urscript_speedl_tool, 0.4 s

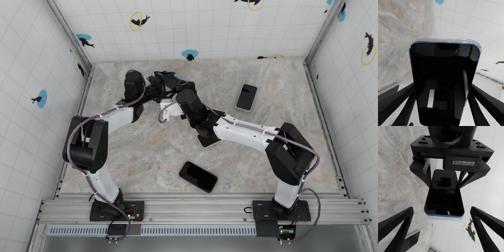R -60 734 556, -29 38 88, -9 -92 37, 93. L -101 758 631, 75 25 62, -3 -91 40, 75. Camera 951, -4 87 49, 100 5 0

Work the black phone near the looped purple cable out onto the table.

speedl(in_tool([0.002, 0.001, 0.009, -0.01, -0.01, 0.00]), a=5) # right
rq_move(0) # right
speedl(in_tool([-0.001, 0.000, 0.000, 0.00, 0.00, 0.00]), a=5) # left
rq_move(161) # left
